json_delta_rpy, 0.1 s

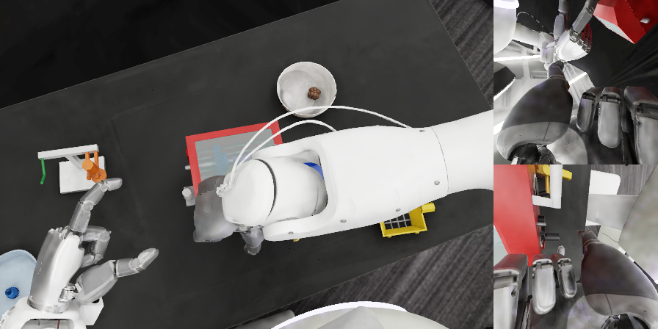R 350 24 184, -14 -21 -97, -67 -70 24, 42, tips -55 -68 200, -49 -118 200, -24 -75 100, -4 -78 94, 14 -85 84. L 406 149 298, 15 -98 -14, 96 11 27, 91, tips -62 47 199, -63 155 198, -22 76 100, -2 78 94, 15 87 84. Camera 225 53 964, 29 -11 -95, -37 -93 0

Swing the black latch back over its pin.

{"right": {"position": {"x": 0.9, "y": -1.2, "z": 0.0}, "rotation": {"roll": -0.4, "pitch": -0.3, "yaw": 0.0}, "grip": 0.46}, "left": {"grip": 0.97}}
